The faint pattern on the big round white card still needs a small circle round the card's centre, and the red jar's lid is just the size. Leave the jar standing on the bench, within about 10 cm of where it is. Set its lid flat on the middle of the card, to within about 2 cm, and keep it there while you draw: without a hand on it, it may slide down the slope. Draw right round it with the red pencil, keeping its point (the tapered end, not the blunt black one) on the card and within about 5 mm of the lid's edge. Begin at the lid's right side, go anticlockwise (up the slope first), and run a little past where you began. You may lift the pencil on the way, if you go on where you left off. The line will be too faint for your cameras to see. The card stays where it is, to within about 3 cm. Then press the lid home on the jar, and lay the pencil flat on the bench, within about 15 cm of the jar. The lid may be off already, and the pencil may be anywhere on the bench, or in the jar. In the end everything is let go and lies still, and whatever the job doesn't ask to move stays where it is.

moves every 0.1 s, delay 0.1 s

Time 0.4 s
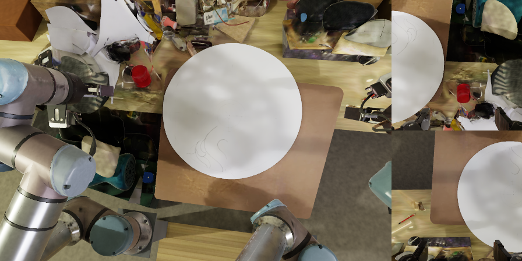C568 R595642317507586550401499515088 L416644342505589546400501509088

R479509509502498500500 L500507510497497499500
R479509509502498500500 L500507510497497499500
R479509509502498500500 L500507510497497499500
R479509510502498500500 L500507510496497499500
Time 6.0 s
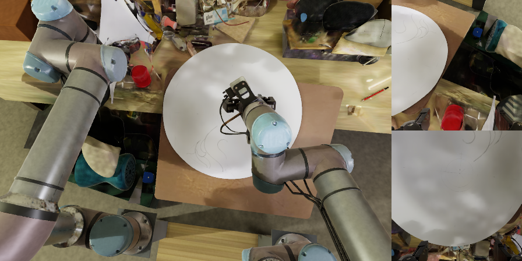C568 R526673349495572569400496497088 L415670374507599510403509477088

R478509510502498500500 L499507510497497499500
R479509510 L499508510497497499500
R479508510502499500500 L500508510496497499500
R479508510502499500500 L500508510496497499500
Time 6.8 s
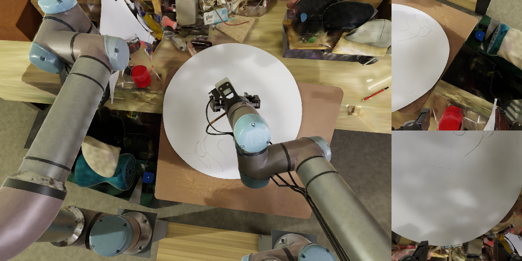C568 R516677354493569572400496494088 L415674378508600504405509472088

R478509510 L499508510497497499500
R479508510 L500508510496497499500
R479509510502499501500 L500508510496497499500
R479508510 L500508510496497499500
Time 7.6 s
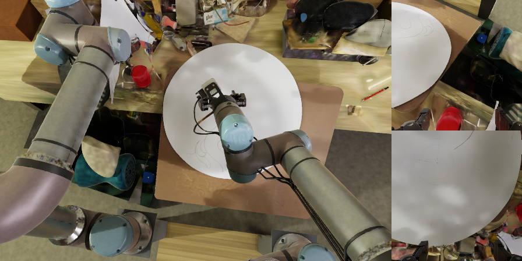C568 R506682359491567574400496491088 L415678383509600499406509467088

R478509510 L499508511496497499500
R479508510 L500507510496497499500
R479508510502499500500 L500507510496497499500
R479508510 L500508510497497499500
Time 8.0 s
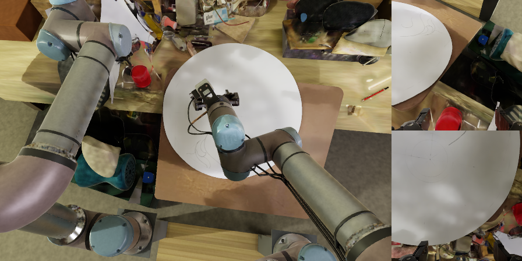C568 R501684361490565575401496490088 L415680385510599497407508465088

R479509510503499500500 L499508510497497499500
R479509510503498500500 L499508510497497499500
R479509510503498501500 L499508510497497499500
R478509510502498501500 L499508510496497499500
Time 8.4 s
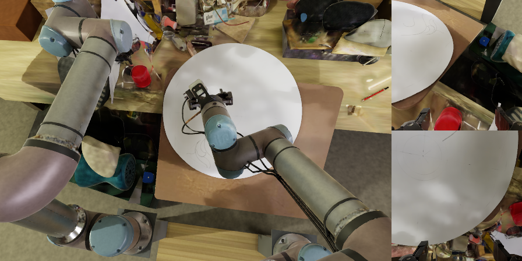C568 R496686363489564576401497489088 L415681387511599494408508462088

R478509510502498501500 L499508510496497498500
R479508510 L499508510496497498500
R479508510502499500500 L500508510497497499500
R479508510 L500508510497497499500
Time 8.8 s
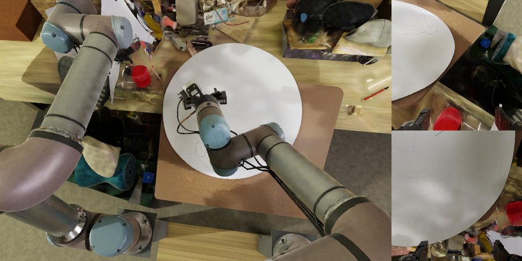C568 R490689366488562577401496487088 L414684390513599491409508460088

R479509510503499500500 L500508510497497499500
R478509510503499500500 L499508510497497499500
R478509510503498500500 L499508510496497499500
R478509510503498500500 L499508510496497499500
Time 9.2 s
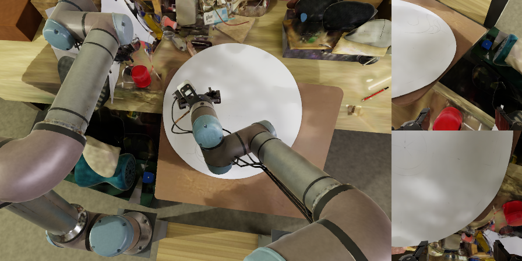C568 R486691368487561578401497486088 L414685392513599489410508458088

R478509510 L499508510496497499500
R479508510 L499508510496498499500
R479509510502499500500 L499508510497498499500
R479509510502499501500 L500508510497498499500
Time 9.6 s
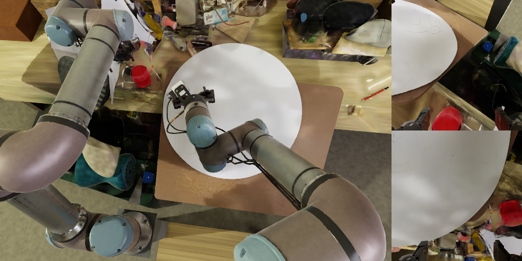C568 R480693371486560579401497485088 L414687394514598486411507455088

R479509510502498501500 L500508510497497499500
R478509510 L500508510497497499500
R478509510502498500500 L499508510496497499500
R478509510503498500500 L499509510496497499500
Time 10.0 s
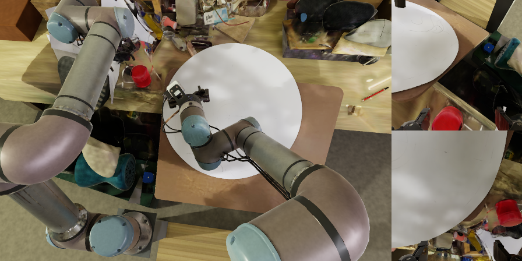C568 R476695373485558580401497484088 L414689396515598484412506454088

R478509510503499500500 L499509510496497499500
R479508510503499500500 L499508510497497499500
R479509510 L499508510497497499500
R479509510502499500500 L499508510497497499500
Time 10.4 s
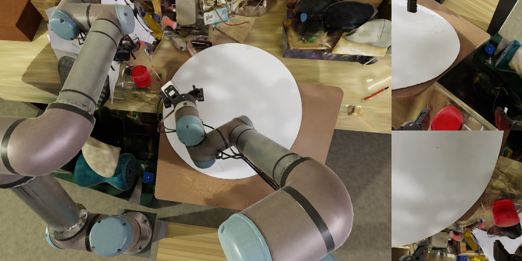C568 R470698375484557581402497482088 L414691399516597481413505451088

R479509510502498500500 L500508510497497499500
R479509510 L500508510496497499500
R478509510502498500500 L500508510496497499500
R478509510502498500500 L499508510496497499500
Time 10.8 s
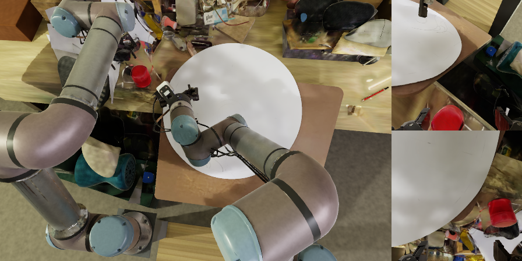C568 R465700378483555581402497481088 L414693401518596479414505449088

R478509510503498500500 L499509511496497499500
R479509510503499501500 L499509510497497499500
R479509510 L499509510497497499500
R479509510502499500500 L499509510497497499500
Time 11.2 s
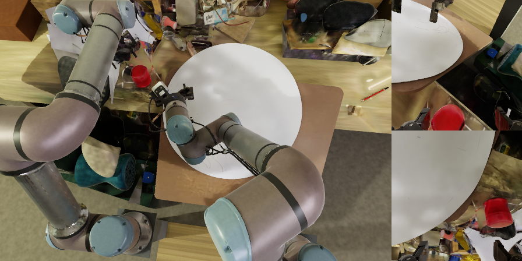C568 R461702380481554582402498480088 L414695403519595477415504447088

R479509510502499500500 L499508510497498499500
R478509510502498500500 L499508510497498499500
R478509510502498500500 L500508510497498499500
R478509510502498500500 L500509510496497499500
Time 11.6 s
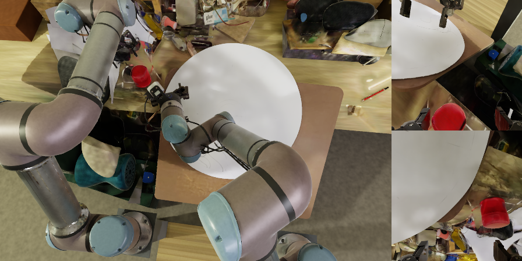C568 R456704382481553583402498479088 L414696406520595475416503446088

R478509510502498500500 L500509510496497499500
R479509510503498500500 L499509510496497499500
R479509510503499500500 L499509509497497499500
R479509510 L499509509497498499500
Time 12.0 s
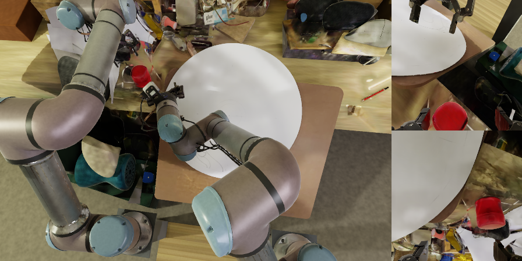C568 R451706385479551583403498477088 L414698408521594472417502444088

R479509510502499500500 L500509508498498499500
R478510510502498501500 L500510508498498499500
R478510510 L500510508498498499500
R478510509502498501500 L500510508498498499500
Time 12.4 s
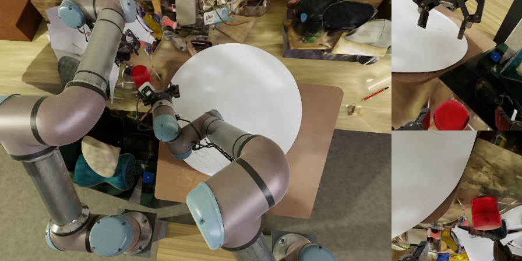C568 R446708387478550584403498476088 L414700410522593471418502442088

R478509509502498500500 L499510508498498499500
R478509509503498500500 L499510508498498499500
R479509509503498500500 L499510508
R479509510 L500511507
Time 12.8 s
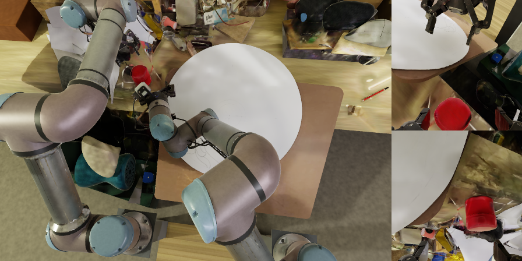C568 R441711389477548585403498474088 L414703412523592470419501441088

R479510510 L500511507498499500500
R479510510502499500500 L500511507
R478510510 L500511507
R478510510502499500500 L500511507498499500500
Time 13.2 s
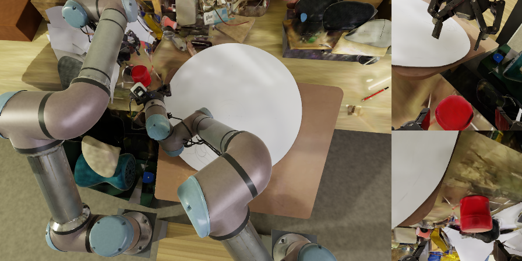C568 R436713392476546585404499473088 L414705413524592469420501440088

R478510510502498500500 L500511506
R479510509 L500511506
R481511510502498500500 L500512506
R482513511 L500513506
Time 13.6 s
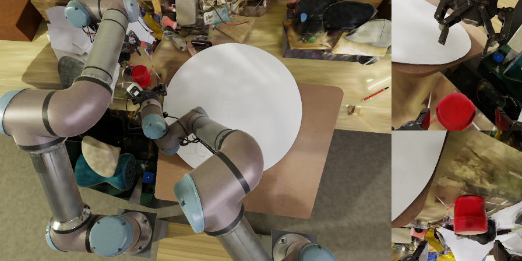C568 R431715394475545586404499472088 L414708415524592468420500440088

R483514512 L500513506
R484515512502499500500 L500513506
R484516512 L500513506
R485516512 L500514506500499499500
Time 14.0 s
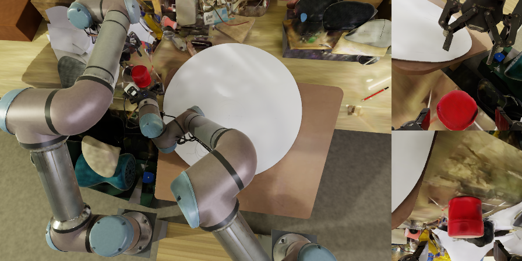C568 R427718397474544586404499471088 L414710416524592468420500440088

R485516512 L500514506
R488513511501499500500 L500512505
R490514510 L500511504
R493514510 L500510504
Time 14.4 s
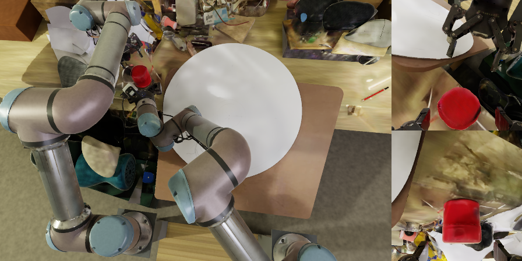C568 R424722400473543586404500471088 L414713417525591468420500440088

R494514509 L500509503
R496514509 L500509503
R497513509 L500509503
R497512509 L500508503
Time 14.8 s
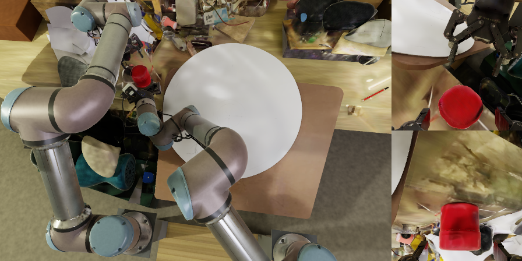C568 R422725402473543586405500470088 L414715418525591468420500439088

R497511508 L500508502
R498510507 L500507502
R498509506 L500506502
R498509506 L500506502
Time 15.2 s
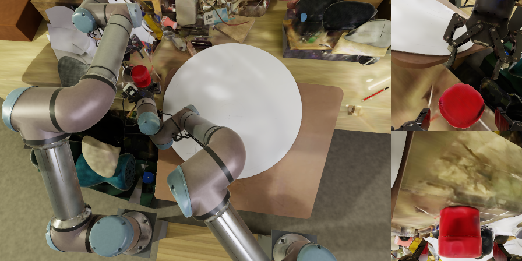C568 R421727403473543586405500470088 L414717418525591468420500439088

R499508505 L500506502
R499507505 L500505502
R499506505 L500505502
R499506504 L500504502
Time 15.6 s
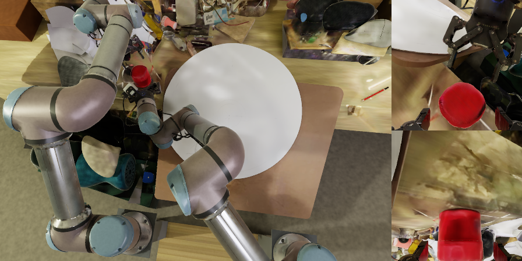C568 R421729405473543586405500470088 L414718418525591468420500439088

R499506504 L500504502
R499505503 L500503502
R499505503 L500503501
R499505503 L500503501
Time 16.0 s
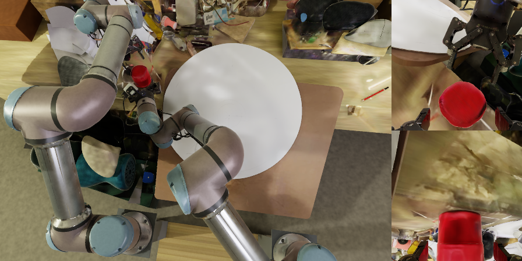C568 R421730405473543586405500470088 L414719419525591468420500439088

R499505503 L500503501
R499504503 L500503501
R500504503 L500503501
R500504503 L500503501
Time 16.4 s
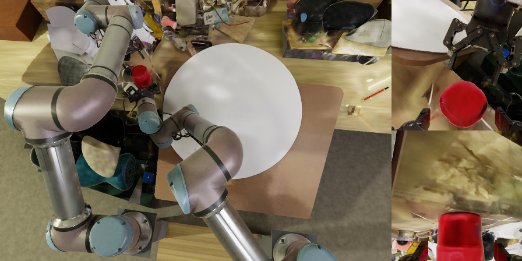C568 R420731406473543586405500470088 L415719419525591468420500439088

R500504503 L500502501
R499505503
R499504503 L500501501
R499504502
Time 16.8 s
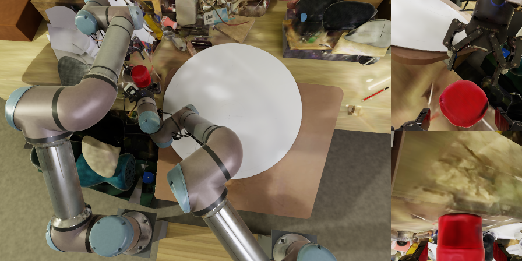C568 R420732407473543586405500470088 L415720419525591468421500439088

R500503502
R500502501
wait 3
R497505508
R492515523
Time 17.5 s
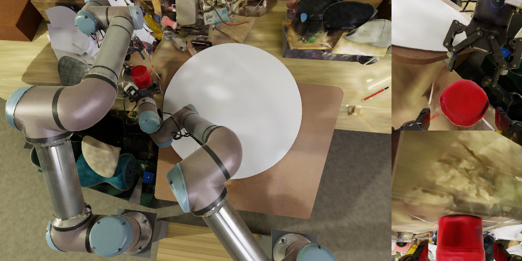C568 R420732407473543586405500470088 L415720419525591468421500439088

R487524538
R486526541
R489521533
R493514521
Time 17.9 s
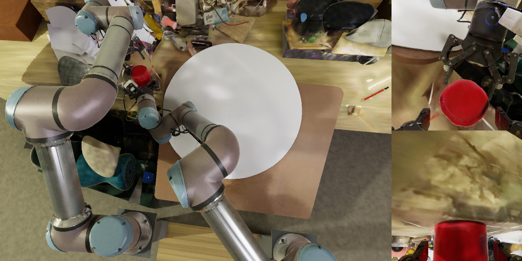C568 R418737414473543586405500470088 L415720419525591468421500439088

R496508511
R498504505
R499501502
hold
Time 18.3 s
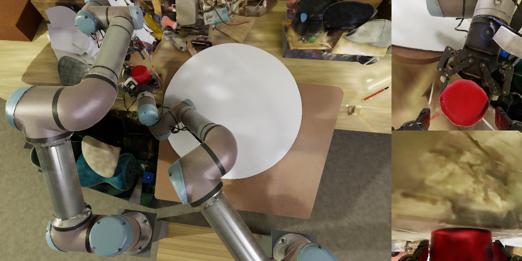C568 R416740418473543586405500470088 L415720419525591468421500439088

hold
R500500500501500500460
R500500500501500500460
R500500500501500500460
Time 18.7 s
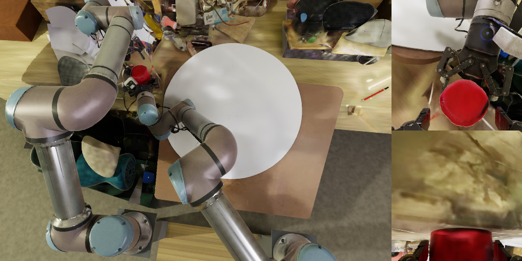C568 R416740418473543586405500470088 L415720419525591468421500439088

hold
R500499500500500500460
R500499500500500500460
R500499500500500500460
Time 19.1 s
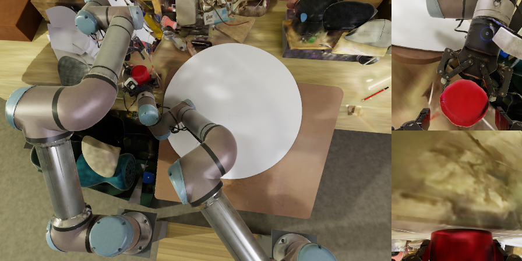C568 R417740418473542587405500470082 L415720419525591468421500439088

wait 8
L503510495
L508529486
L510538481
L510534483
L508524487
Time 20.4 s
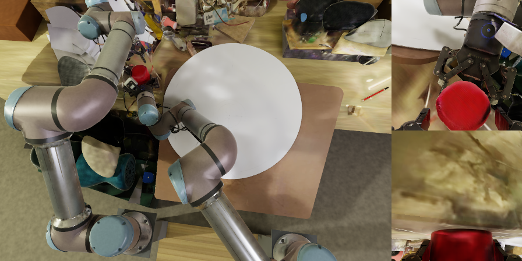C568 R417740418473542587405500470082 L415725417525591468421500439088

L505513493
L503506497
L502503499
L502501500
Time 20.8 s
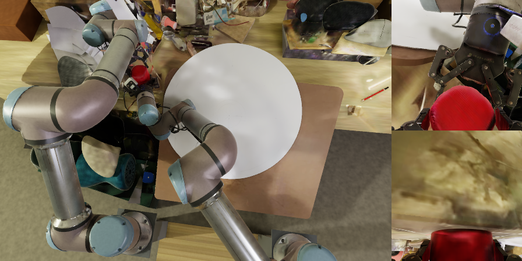C568 R417739418473542587405500470082 L417730414525591468421500439088

hold
hold
hold
L500499500500500500460
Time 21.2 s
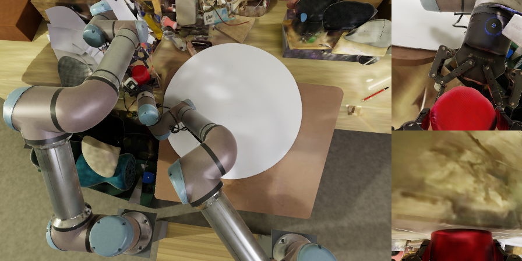C568 R417739418473542587405500470082 L417730414525591468421500439088

L500499500500500500460
L500499500500500500460
hold
L500500500500500500460
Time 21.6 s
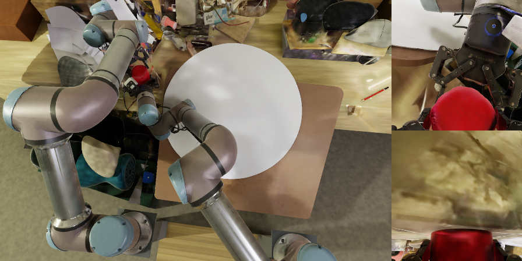C568 R417740418473542587405500470082 L417730414525591468421500439085

L500500500500500500460
L500500500500500500460
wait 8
L500496500
L500492500
L500488500
L500484500
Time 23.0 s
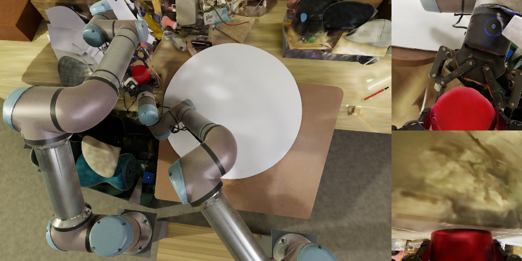C568 R417739418473542587405500470082 L417730414525591468421500439085

R500502499 L500482500
R500502499 L500481501
L500482500
L500482501
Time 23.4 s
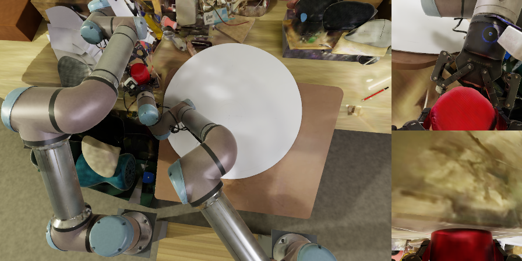C568 R416739418473542587405500470082 L417726414525591468421500439085

L500482501
L500482501
L500486500
L499490500
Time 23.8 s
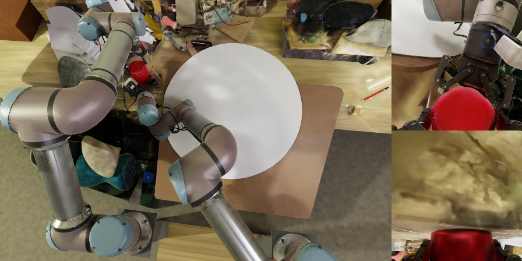C568 R416740418473542587405500470082 L417721415525591468421500439085

L499494500
L499497500
hold
hold
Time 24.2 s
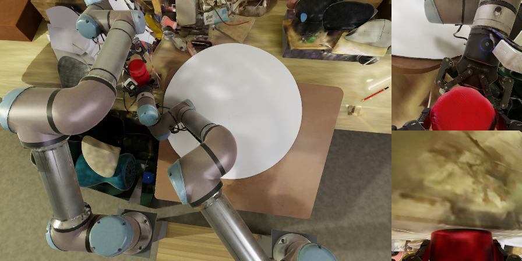C568 R416740418473542586405500470082 L417720415525591468421500439085

hold
hold
R500500501500500500514
R500500500500500500506
R500500500500500500506
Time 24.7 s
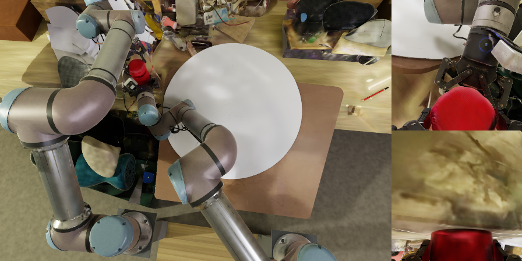C568 R416740418473542587405500470082 L417719415525591468421500439085

R500500500500500500506
R500500500500500500505
hold
hold
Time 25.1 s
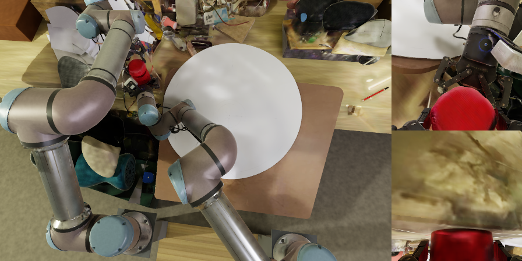C568 R416740418473542587405500470088 L417719415525591468421500439085

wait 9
R500497498
R503488491501499500500
R507475479503498500500
R512458465505497500500
R518443449507496499500
R525433435509495499500
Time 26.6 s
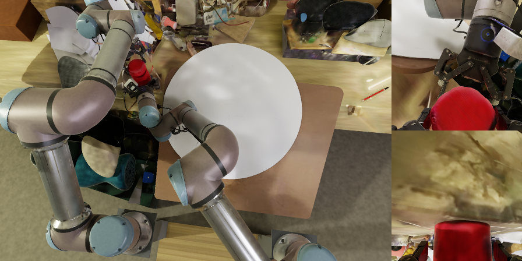C568 R418735414472541587405501469088 L417719415525591468421500439085

R533425422510495499500
R540422412510494498500
R545423406511494498500
R536442426508496499500
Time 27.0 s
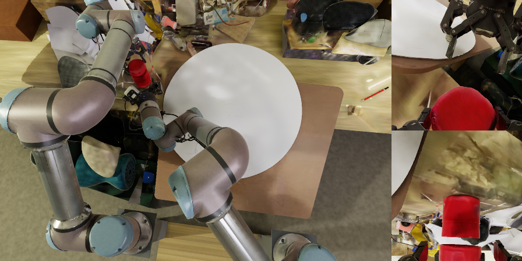C568 R425718397469535589406504465088 L417719415525591468421500439085

R537447426508496499500
R536453431507496499500
R535458435506497499500
R529466447505497499500
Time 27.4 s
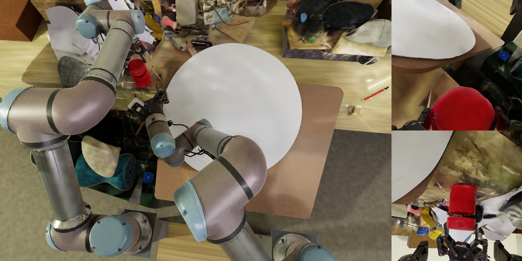C568 R434705379466529590408508463088 L417719415525591468421500439085

R520477463504498500500
R512486477
R506492487
R503495493
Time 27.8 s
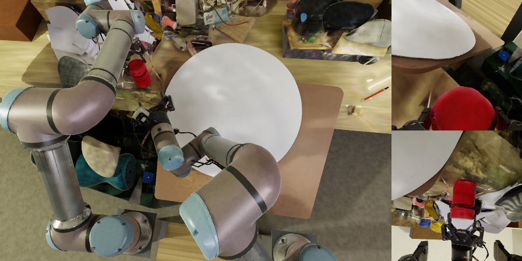C568 R440699369465526590408510461088 L417719415525591468421500439085

R501497496
R500498498
hold
hold
